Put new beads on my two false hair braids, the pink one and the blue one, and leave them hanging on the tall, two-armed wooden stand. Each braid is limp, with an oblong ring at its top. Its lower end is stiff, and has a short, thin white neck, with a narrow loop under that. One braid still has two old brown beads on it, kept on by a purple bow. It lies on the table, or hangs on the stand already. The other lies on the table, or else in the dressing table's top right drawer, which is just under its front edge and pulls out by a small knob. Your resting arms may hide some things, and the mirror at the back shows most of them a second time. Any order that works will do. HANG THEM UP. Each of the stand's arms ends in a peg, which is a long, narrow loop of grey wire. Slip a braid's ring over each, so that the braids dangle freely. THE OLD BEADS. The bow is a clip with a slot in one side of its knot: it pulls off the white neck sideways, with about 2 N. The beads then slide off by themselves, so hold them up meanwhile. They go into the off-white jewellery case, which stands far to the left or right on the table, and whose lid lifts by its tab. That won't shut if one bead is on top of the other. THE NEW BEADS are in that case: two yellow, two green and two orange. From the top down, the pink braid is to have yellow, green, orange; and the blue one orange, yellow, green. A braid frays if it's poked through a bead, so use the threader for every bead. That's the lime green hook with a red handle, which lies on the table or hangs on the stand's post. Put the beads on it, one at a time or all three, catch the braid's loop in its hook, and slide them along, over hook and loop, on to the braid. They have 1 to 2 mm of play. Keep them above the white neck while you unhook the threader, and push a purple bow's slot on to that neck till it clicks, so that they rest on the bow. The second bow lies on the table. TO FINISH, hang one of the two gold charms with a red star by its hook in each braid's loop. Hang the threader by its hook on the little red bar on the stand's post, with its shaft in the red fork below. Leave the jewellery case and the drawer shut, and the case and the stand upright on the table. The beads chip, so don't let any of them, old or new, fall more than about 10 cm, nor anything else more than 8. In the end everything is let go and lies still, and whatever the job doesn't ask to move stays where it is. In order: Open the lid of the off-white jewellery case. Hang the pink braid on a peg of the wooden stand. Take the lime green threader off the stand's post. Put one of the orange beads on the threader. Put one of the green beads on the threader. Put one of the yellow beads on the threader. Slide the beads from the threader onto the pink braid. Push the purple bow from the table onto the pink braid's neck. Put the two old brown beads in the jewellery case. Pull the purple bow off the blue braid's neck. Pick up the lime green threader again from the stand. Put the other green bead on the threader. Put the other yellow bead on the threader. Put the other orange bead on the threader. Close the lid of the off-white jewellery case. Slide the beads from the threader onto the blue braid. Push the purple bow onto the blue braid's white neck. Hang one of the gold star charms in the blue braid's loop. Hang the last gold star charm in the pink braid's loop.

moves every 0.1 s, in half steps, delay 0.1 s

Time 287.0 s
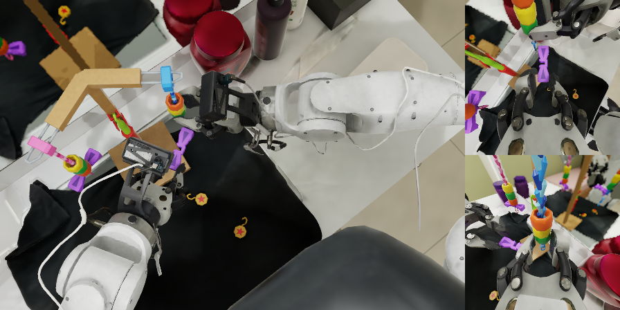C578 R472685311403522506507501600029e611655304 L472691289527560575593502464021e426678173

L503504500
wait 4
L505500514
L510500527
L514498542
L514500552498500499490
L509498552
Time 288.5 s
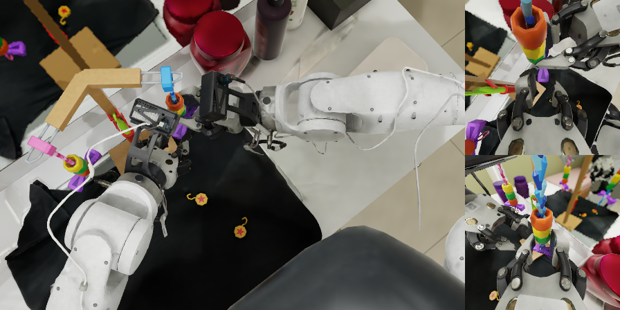C578 R472685311403522506507501600029e611655304 L474692304529561574593501464021e430679187

L482496507
L484496505
L484496505
L484496505
L490496503
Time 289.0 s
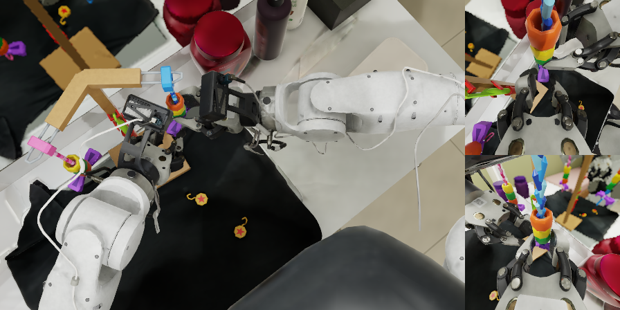C578 R472685311403522506507501600029e611655304 L471692305529560574593500463021e429678187

L500498500
L504498498
L508498496
L509498494
L508500496
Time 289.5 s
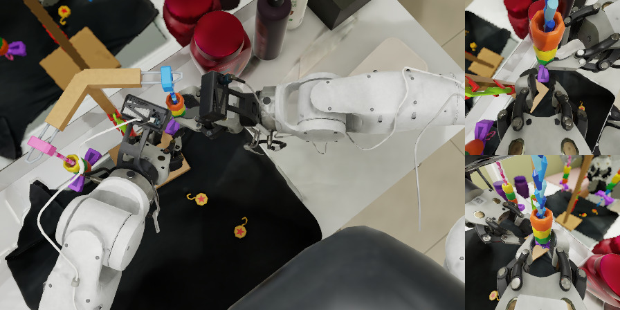C578 R472685311403522506507501600029e611655304 L471692305528560575593501464021e429678187

L504500498
hold
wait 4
R500500500500500500514 L500498500498500499521
R500500500500500500514 L500498500498500499521
R500500500500500500512 L499498502500498500518
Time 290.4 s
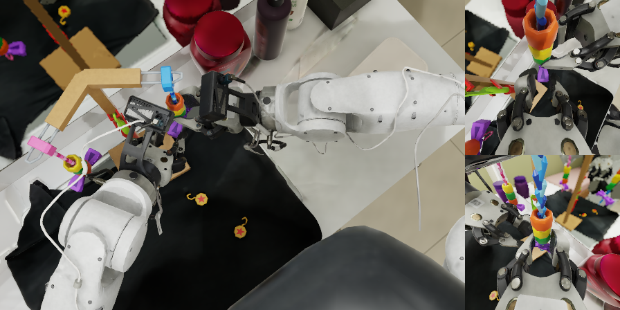C578 R472685311403522506507501600035e611655304 L472692305529561574593500464031e429678187

hold
hold
hold
hold
R510500500 L495500489
R520500500 L493500480
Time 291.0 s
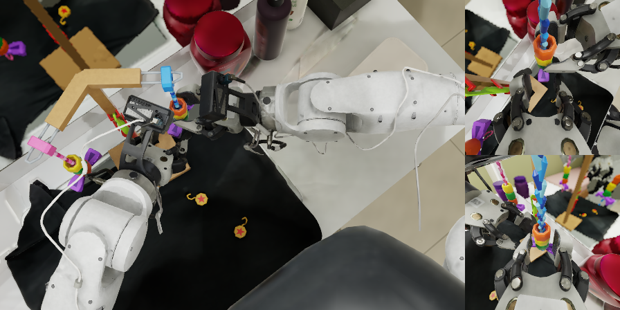C578 R472685311403522506507501600042e611655304 L472691304528561574593500464041e429678187

R524502498 L489502477
R522502497 L493500482
R521502495 L494500488
R518502496 L494500491
R518504496 L494502491
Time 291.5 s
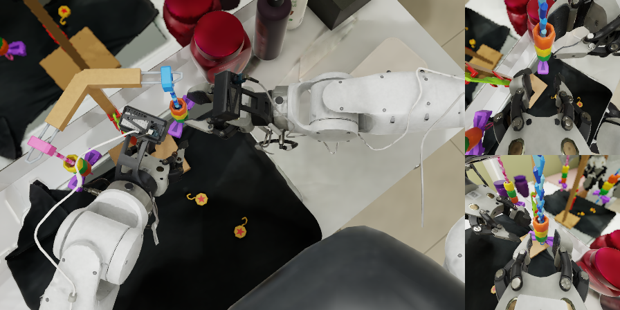C578 R477685311403522507507500600042e616652302 L470691300528561574593500464042e428678183

R515504496 L496502492
R515504496 L496502492
R514502495 L498500493
R512502497 L496500495
R510502497 L496500495
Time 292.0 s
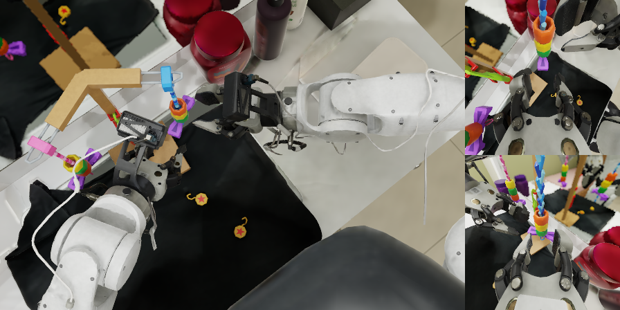C578 R481685311403522506507500600042e619650300 L470691299528561574593500464042e427678181

R510502497 L496500495
R508502496 L498500496
R508502496
R508502496
R510502497
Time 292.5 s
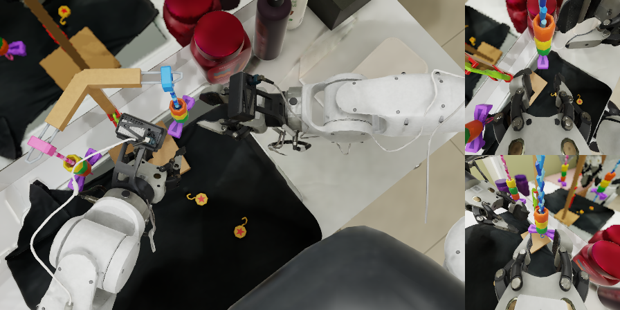C578 R482685311403522507507500600042e620649299 L469691298528561574593500464042e427678180

R510502497
R510502497
R510502497
R510504497
R508504496
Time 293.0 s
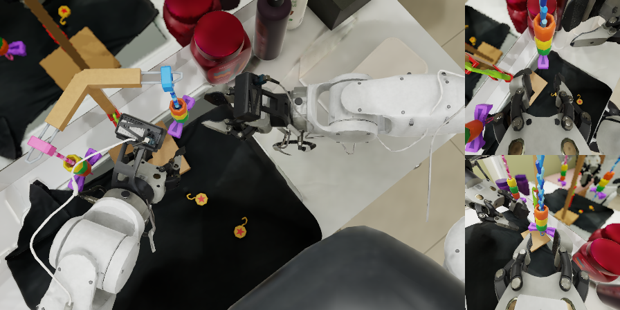C578 R484685311403522507507500600042e622648298 L469691298528561574594500465042e427678180

R506502495
R505502496
R502502497
hold
hold
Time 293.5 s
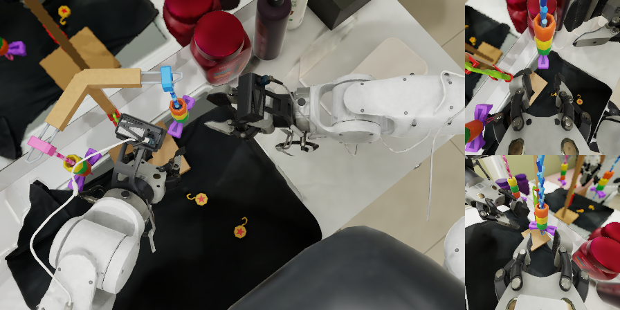C578 R485685311403522506507501600042e623648298 L469691298528561574594500465042e427678180

L510506490496500502500
L518514479492500504500
L532526464485502507500
L542532454480502507500
L547536453477502508500
L545538456477502508500
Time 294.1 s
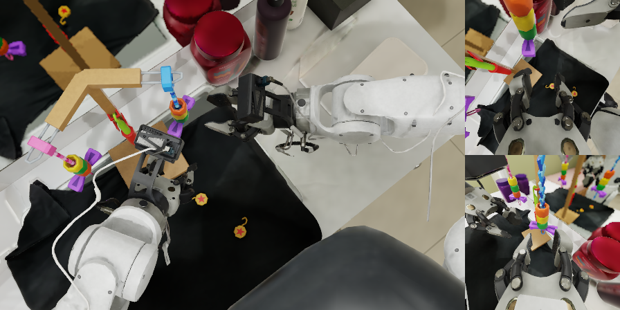C578 R485685310403522506507501600042e623648298 L475697290525571566594500465042e427678181

L544540458476502509500
L542542459475502511500e490478540
L544542460472502511500e486468549
L537544460471504513500
L538546461472504511500
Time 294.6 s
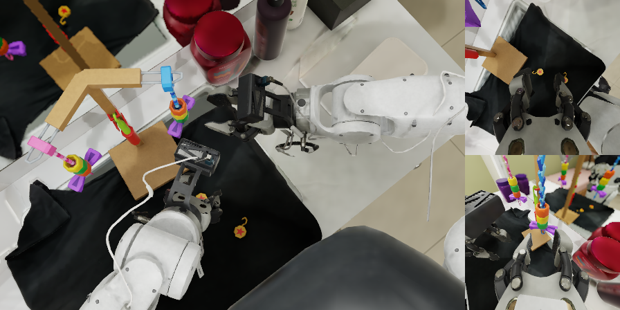C578 R485685310403522506507501600042e623648298 L485708279518586547593500464042e427675190

L537548460472502511500
L538548461471500513500e499456566
L536548462471500513500e493436577
L528546466471502516500
L524544471474502515500
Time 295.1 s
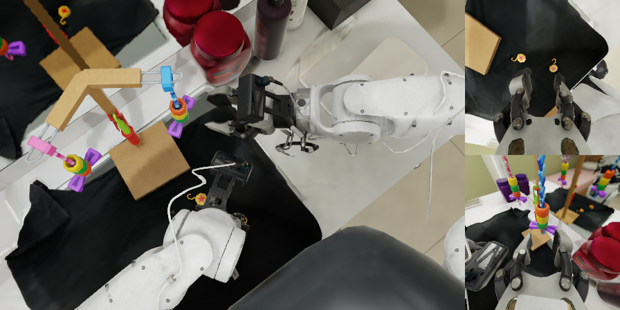C578 R485685310403522506507501600042e623648298 L496720268510597522593498464042e429668204

L516530482483502510500
L509526487484502508500
L511528485481500509500e516470542
L509526487486500509500e518470540
L502520494490500507500
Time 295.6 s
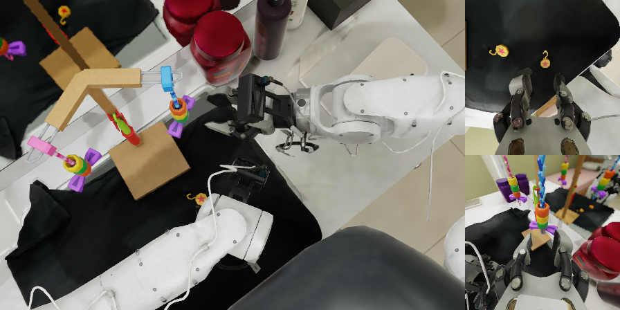C578 R485685310403522506507501600042e623648298 L501728262502600503593499463042e434661217

L504516495491500506500
L502510497494500505500e508474523
L502510497495500504500e507466525
L493510502495500506500
L494512501494500505500
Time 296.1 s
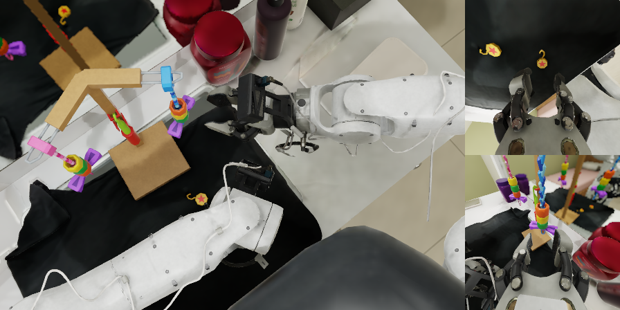C578 R485685310403522506507501600042e623648298 L502731261500600498593499463042e436656222

L500514500492500504500
L500514500492500504500e514470525
L500510497493500502500e511460525
L488504506
L492502504
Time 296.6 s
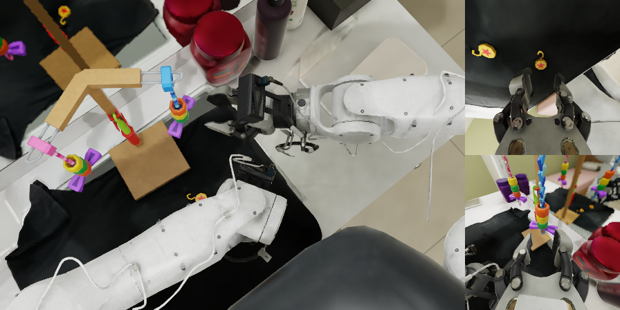C578 R485685310403522506507501600042e623648298 L503734260498600492593499464042e439652226

hold
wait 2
L499510502
L497520500
L498536499
L498546499e510496510
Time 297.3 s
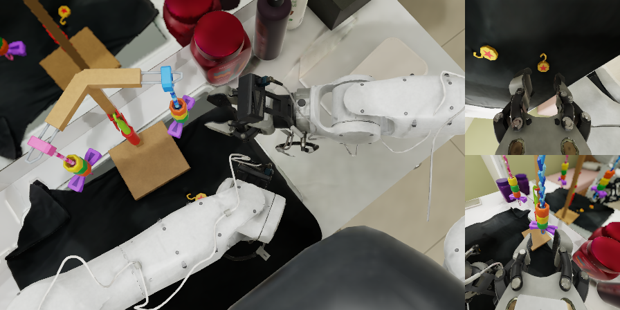C578 R485685310403522506507501600042e623648298 L502736261497600492593500463042e440652226

L500532497e511484513
L492520501
L496520502
L498516499500500500460
L501506498500500500460
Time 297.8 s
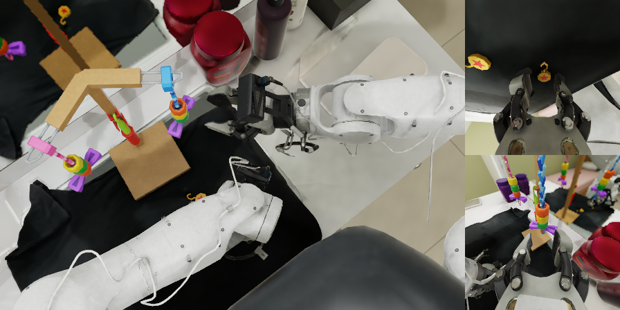C578 R485685310403522506507501600042e623648298 L501743261497600492593500464035e441652227

L500502500500500500472e502494504
L500502500500500500477
L497502500500500503477
L498502499499500502477
L498488499
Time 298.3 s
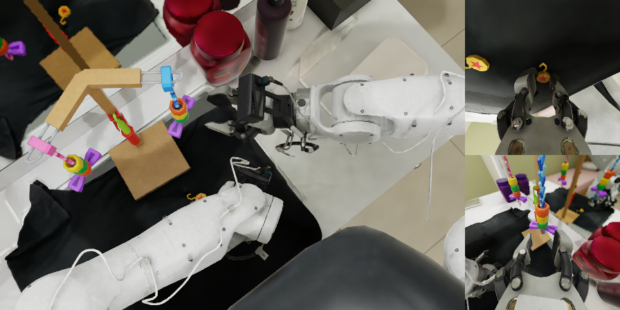C578 R485685310403522506507501600042e623648298 L502744261497600492593500464024e442651228

L498476499
L502468501
L502466501
L502478501e497472508
L502490501e500478507
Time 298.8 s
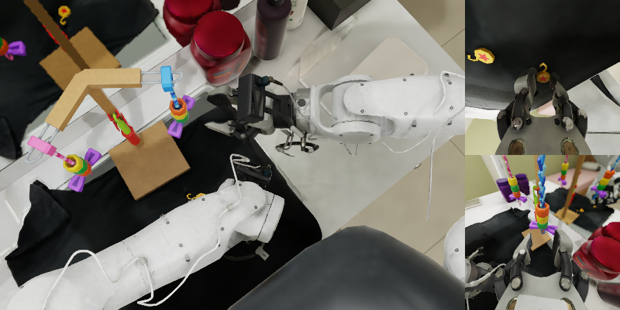C578 R485685310403522506507501600042e623648298 L502738261497600491593500464024e441648228

hold
hold
hold
hold
hold
hold
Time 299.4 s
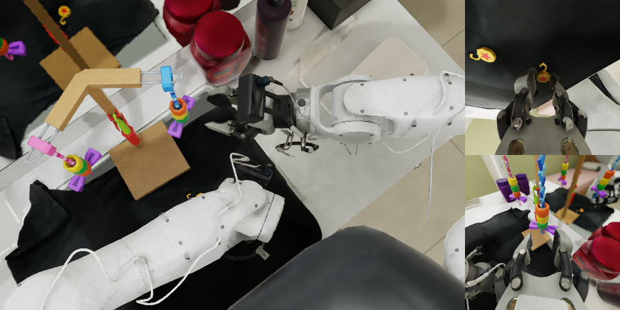C578 R485685310403522506507501600042e623648298 L502738261497600491593500464024e440646228

hold
L500502503505498496490e492504494
L497506510513494489490e472512477
L493508517524490481490e448526452
L489502525533484475490e433534429
L483492523539478471490e428538410
L475478524543476472490e430536396
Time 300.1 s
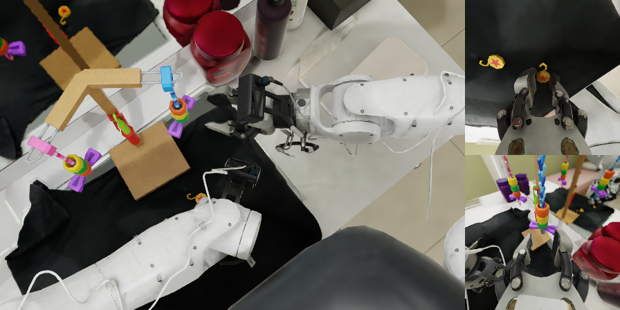C578 R485685310403522506507501600042e623648298 L500738266511598514596493471024e430650218

L465466521543476475490e438530392
L463460517540476480490e450520399
L466462510532480486490e466514418
L479474502518488493490e482508447
L491490498505494496490e494504478
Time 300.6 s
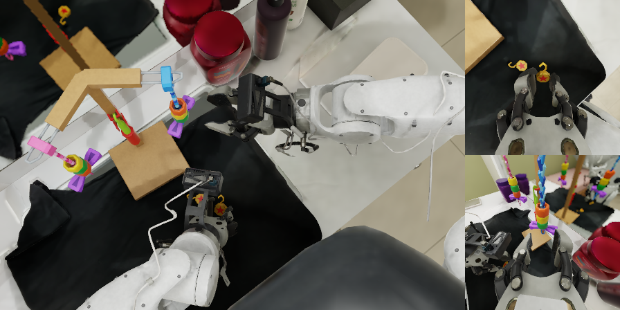C578 R485685310403522506507501600042e623648298 L491730272521585549598485486024e418656196

L497496500
hold
hold
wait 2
L499498514507498500490e501508498
L495490554524494501490e511526495
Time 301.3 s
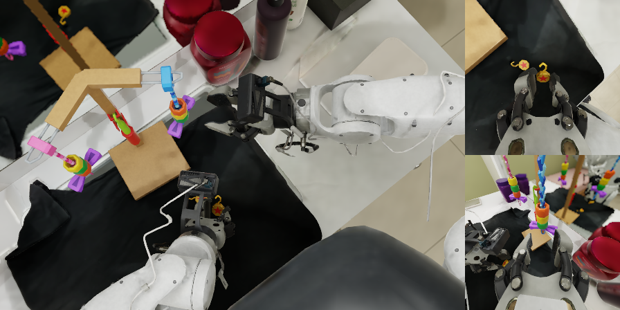C578 R485685310403522506507501600042e623648298 L491729272520583552598484487024e417658193

L489478596544486500490e523552492
L481466617560478502490e535572486
L472454613566474504490e545584479
L462448592567474507490e554586470
L455448564565472510490e558582465
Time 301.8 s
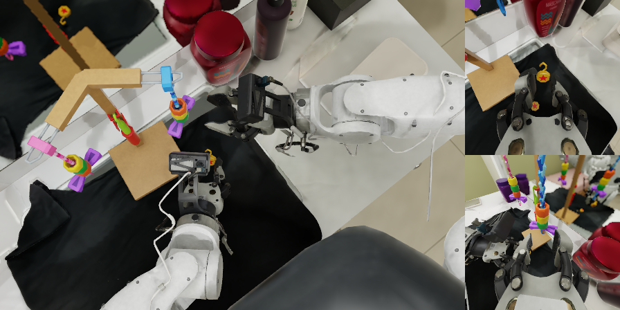C578 R485685310403522506507501600042e623648298 L485717299507547588600493496023e424671190

L459458532555474510490e556570464
L470472510540482510490e547552470
L482488501522488507490e530532480
L493502500508494503490e514514491
hold
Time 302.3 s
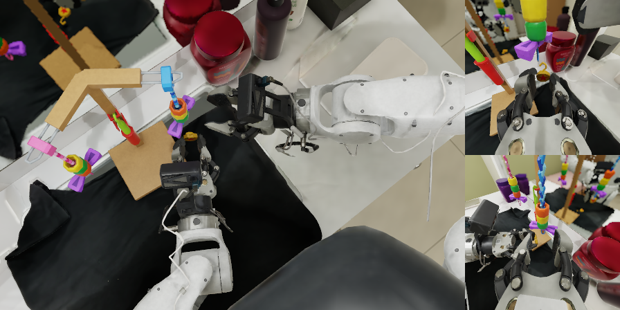C578 R485685310403522506507501600042e623648298 L478707305489510599599500511023e435685183

hold
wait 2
L498500509
L498498516
L498498523
L497498528e517510507
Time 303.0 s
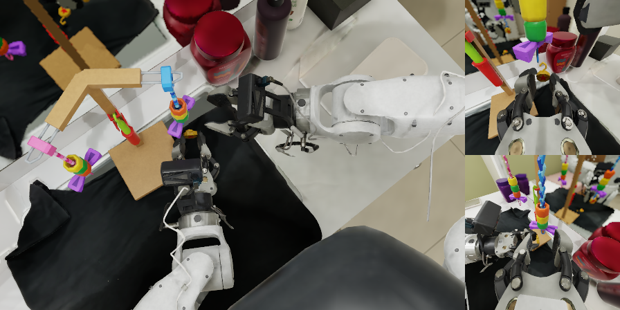C578 R485685310403522506507501600042e623648298 L477707307488509599599500512023e436686184

L497500525e518514503
L494502518
L494504508
L493502502
L487500501
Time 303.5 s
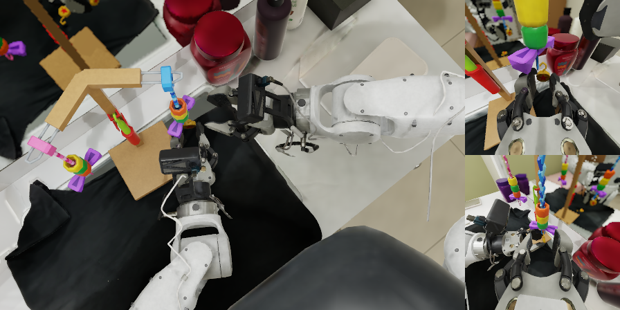C578 R485685310403522506507501600042e623648298 L477707311488509599599500512023e439687185

L483500500e504508481
L488498499e509510482
L491504496
L494500498
L496504499
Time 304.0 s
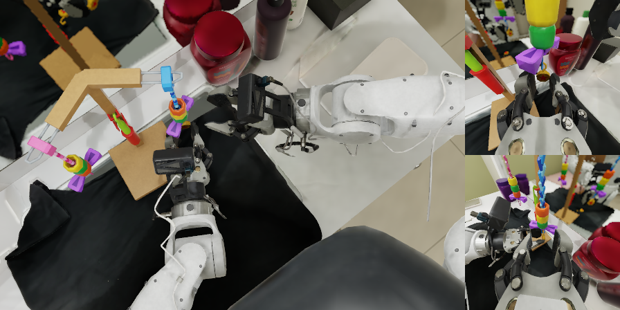C578 R485685310403522506507501600042e623648298 L474707311488509599599500512023e440688183

L500508500
L503512500
L507510500e518512493
L506506499e516512492
L501506498
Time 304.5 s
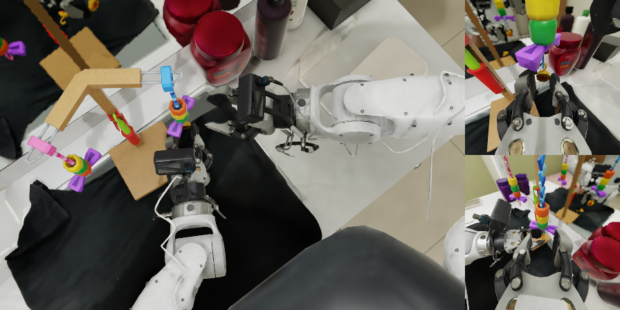C578 R485685310403522506507501600042e623648298 L474708311489509599599500511023e441689182

hold
hold
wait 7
L500500500500500500519
L500500500500500500519
L500500500500500500516
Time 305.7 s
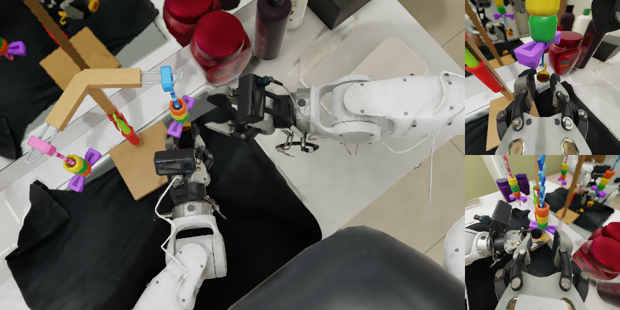C578 R485685310403522506507501600042e623648298 L474709311488509599599500512032e442690181

hold
hold
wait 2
L501502488
L502504477
L503504465
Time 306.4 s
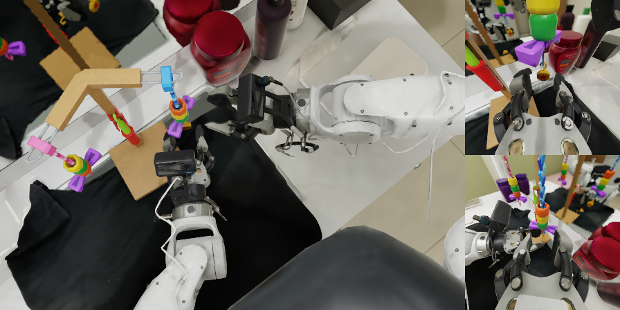C578 R485685310403522506507501600042e623648298 L474709309488509599599500512041e442690180

L506504465
L507504470
L506502475e509508472
L505500479e510508473
L499502487
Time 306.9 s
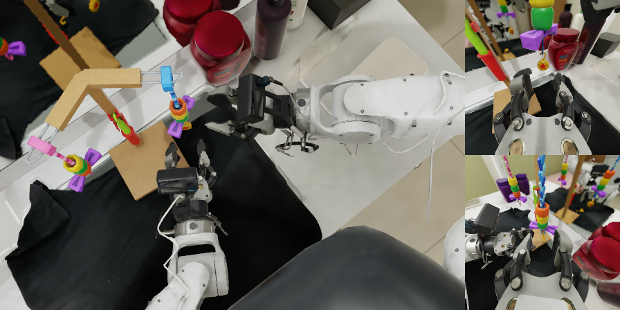C578 R485685310403522506507501600042e623648298 L475710303489509599599501511041e441690174

L500500490
L500500490
L501500488
L502500487
L503500485e510506480
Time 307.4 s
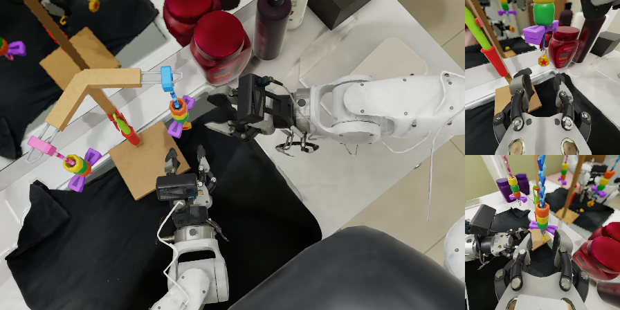C578 R485685310403522506507501600042e623648298 L475711300488509599599500512041e442691171

L503500490e514508481
L501500496
hold
hold
hold
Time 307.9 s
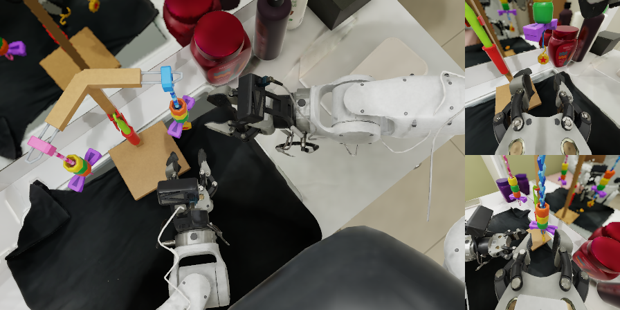C578 R485685310403522506507501600042e623648298 L476711299488509599599500512041e443691168

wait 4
L497502498499502502500e494496498
L492506487499506504500e480488490
L485514474501512508500e463476480
L478522459502516511500e448462469
L465528442498518513500e437446461
L454528427495520514500e431430452
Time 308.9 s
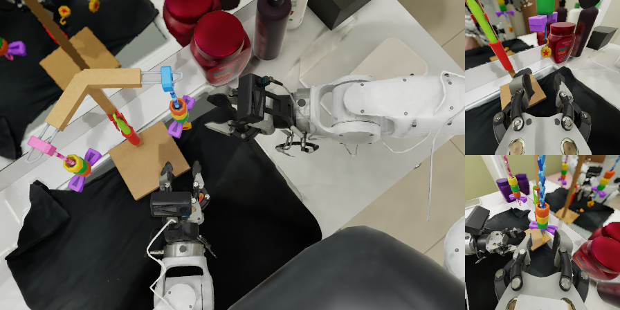C578 R485685310403522506507501600042e623648298 L472714292497508600600506503041e435685163

L440526413496520512500e431416445
L423522402494516508500e436404438
L409514391492512504500e445392433
L398500383492506501500e459384428
L389486381493498500500e474382427
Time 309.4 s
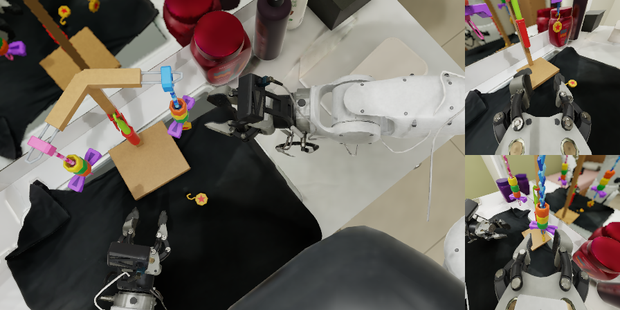C578 R485685310403522506507501600042e623648298 L454718268511513599599511488041e421663148

L387470380495492496500e491382428
L389456384498486493500e507386430
L395446390502482491500e519396434
L403440399503480492500e528408441
L416442408505478494500e531420451
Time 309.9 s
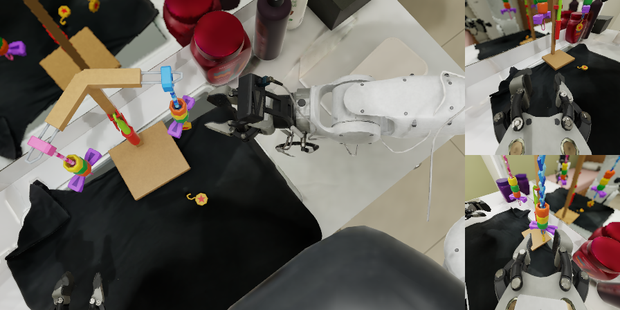C578 R485685310403522506507501600042e623648298 L427708239502513599600504498041e420635131

L433446426506480495500e531438461
L451460444505484496500e527458470
L471474469504490498500e519476481
L489488487e508490493
L498496496
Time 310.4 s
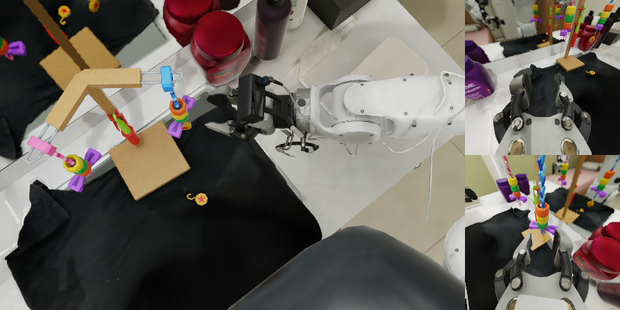C578 R485685310403522506507501600042e623648298 L414698225489510599599500511041e426623123

hold
hold
hold
R488516456488496496500e490506507
R473552351463482483500e466518522
R477574257446466468500e446524533
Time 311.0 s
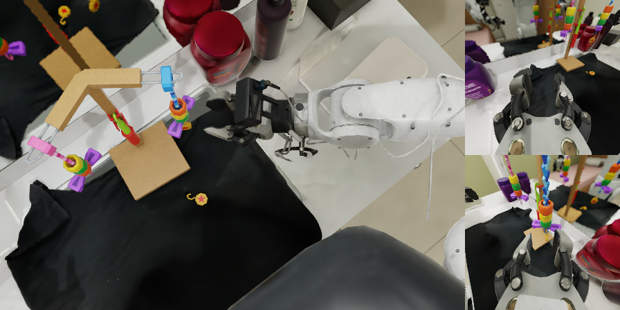C578 R484689304403526503505508600042e621648299 L414697225489509599599500511041e426622123

R497554284457468471500e451516529
R504518396482484487500e477506515
R499502477
hold
hold
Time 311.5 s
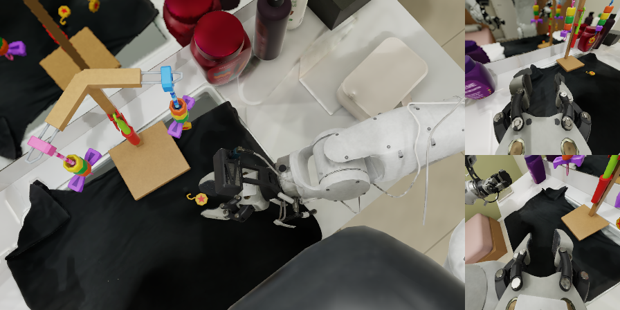C578 R483698272410538480493531595042e613652304 L414697225489509599599500511041e426622123

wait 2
R497508500500498497500e495502504
R491530506499498487500e479506512
R481556509499500477500e455512521
R473580510499498467500e430514531
R472596507500496456500e407512536
R473602510503496448500e390504535
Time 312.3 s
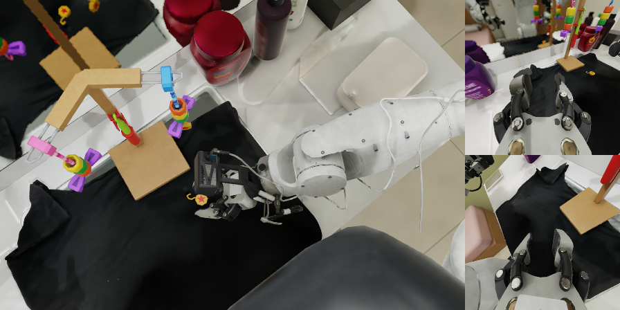C578 R480712273420556479498533594042e602653308 L414697225489509599599500511041e426622123

R478600506507494443500e375494532
R487592511511496438500e363484524
R496572512512498437500e362472513
R503550517515498439500e363460501
R506526519517500443500e369452488
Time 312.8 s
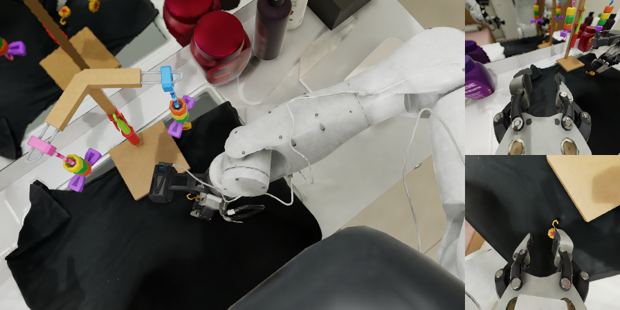C578 R479735275463591482512524596042e571651313 L414697225489509599599500511041e426622123

R507506520519504447500e382450478
R504490518519506454500e397452471
R501482513514508463500e418458470
R500480510512508474500e442468475
R500486507508504486500e467480484
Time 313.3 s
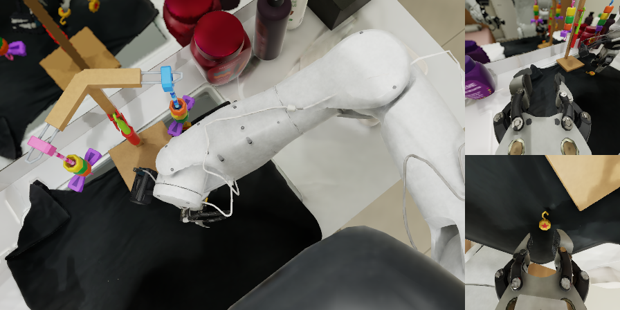C578 R481736278505600496523503597042e545640309 L414697225489509599599500511041e426622123

R499494502e488490493
hold
hold
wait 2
R499510502
R499520502
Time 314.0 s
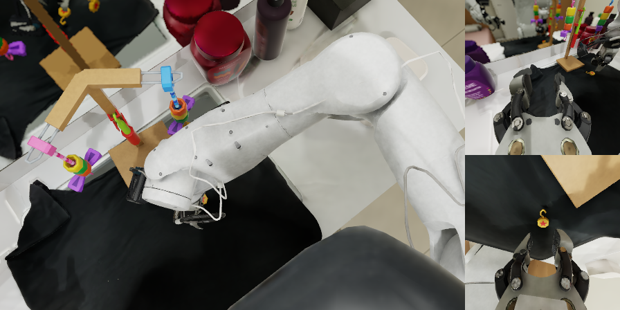C578 R481734279509600498525500597042e541638307 L414697225489509599599500511041e426622123

R501528498
R502530497
R502528497
R502524497
R502518497
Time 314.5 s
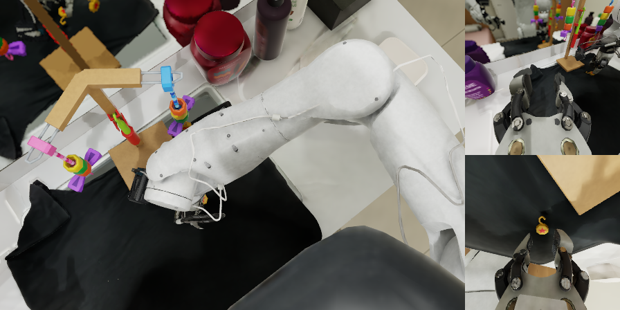C578 R481740279509600498525500597042e540641306 L414697225489509599599500511041e426622123

R501518498
R501518498
R501518498
R501512498
R501506498500500500460
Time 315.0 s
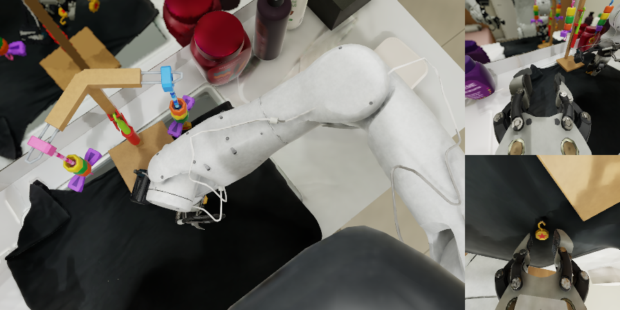C578 R481744279509600498525500597042e540643305 L414697225489509599599500511041e426622123

R501504498500500500460
R501504498500500500472
R501502498500500500477
R501502498500500500477
R500502497500500500477
R501490498
R501478498
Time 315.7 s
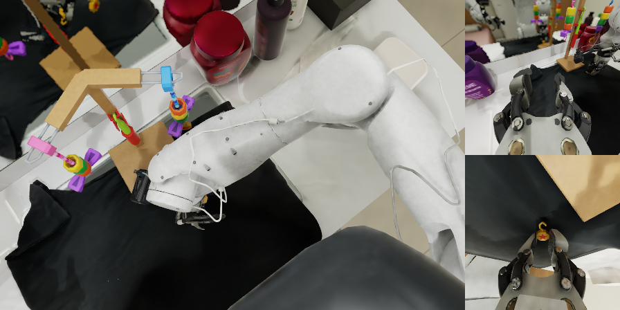C578 R481744279509600498525499597024e540643305 L414697225489509599599500511041e426622123

R500480500
R497476500
R500470500
R497476500
R499488502
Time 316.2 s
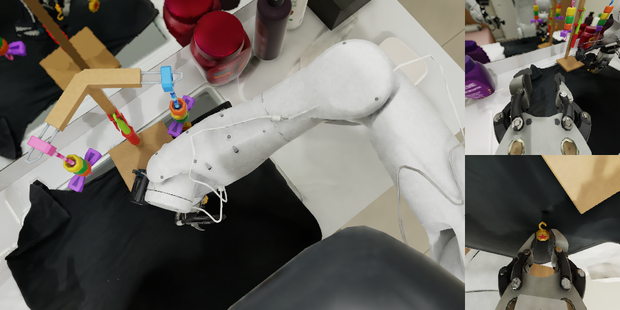C578 R481739279509600498525499597024e540641306 L414697225489509599599500511041e426622123

R502496501
R500496500
R499496502
R499496502
R500496500
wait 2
